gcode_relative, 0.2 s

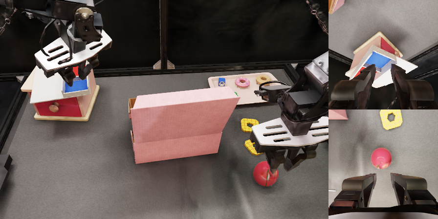R -24 -198 81, 0 -1 -100, 8 -100 1, 25. L 187 216 167, 35 31 -89, -68 74 -1, 25. Camera -314 55 530, 73 -6 -69, -8 -100 0

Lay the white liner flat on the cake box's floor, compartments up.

T1 G91 G1 X0.2 Y-1.0 Z-0.6 A-0.1 B0.0 C0.2 S26.0
T2 G91 G1 X7.7 Y1.7 Z1.4 A-4.1 B1.7 C6.5 S26.5
